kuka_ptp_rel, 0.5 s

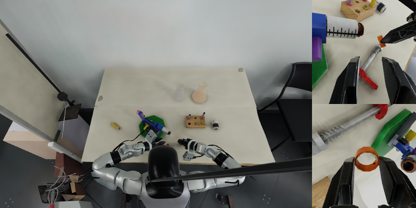R joints -15 -85 24 -32 -48 -20 22, 247 -116 71, 48 54 -69, -1 79 61, 28. L joints -49 74 -53 -42 -98 20 15, 240 -3 117, 38 -83 -41, -77 -53 35, 27. Camera -96 17 1053, 53 1 -85, -3 -100 -3

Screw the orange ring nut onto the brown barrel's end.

R: PTP_REL {A1 7.73, A2 9.84, A3 -0.07, A4 2.89, A5 -20.38, A6 9.85, A7 -19.87}
R: GRIP(0.0)
L: GRIP(27.8)
